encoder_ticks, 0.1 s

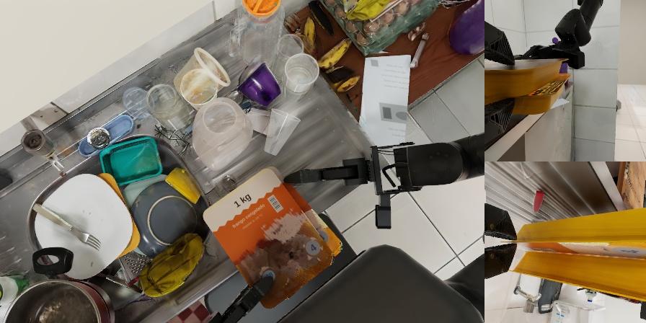R joints 158 -103 -92 -117 63 11 -34, 266 -129 85, 50 83 -23, -2 28 96, 6. L joints 112 111 31 -127 -67 17 33, 122 36 102, 16 -97 -20, -2 20 -98, 44. Camera 217 30 970, 15 -11 -98, -57 -82 0
3847,880,1001,720,2760,2172,1664,6,3323,3313,2404,603,1287,2237,2427,44

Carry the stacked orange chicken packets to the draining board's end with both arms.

3845,883,1000,718,2760,2169,1662,0,3323,3316,2405,601,1286,2238,2429,38
